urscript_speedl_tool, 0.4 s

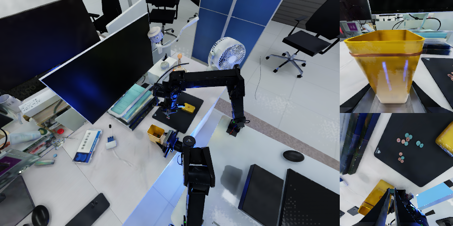R -16 611 373, -16 99 -2, 98 16 7, 10. L -59 697 255, -89 15 44, 45 0 90, 58. Camera 735, 0 85 52, 100 0 0

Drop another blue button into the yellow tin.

speedl(in_tool([-0.111, -0.077, -0.032, 0.18, -0.02, -0.28]), a=5) # right
rq_move(255) # right
speedl(in_tool([0.000, 0.000, 0.000, -0.01, 0.00, -0.01]), a=5) # left
rq_move(204) # left
